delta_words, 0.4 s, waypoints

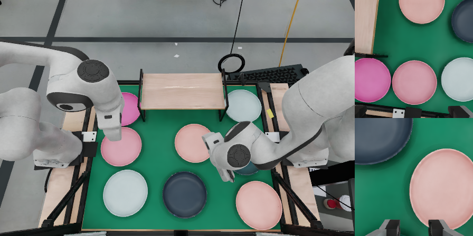R 151 878 204, -11 97 22, -42 -24 87, 28. L -215 693 301, -4 100 -2, 13 -1 -99, 78. Camera 1007, 0 92 40, 100 0 0

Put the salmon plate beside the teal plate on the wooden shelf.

R left 10 down 26 near 3 ccw 2 open 2
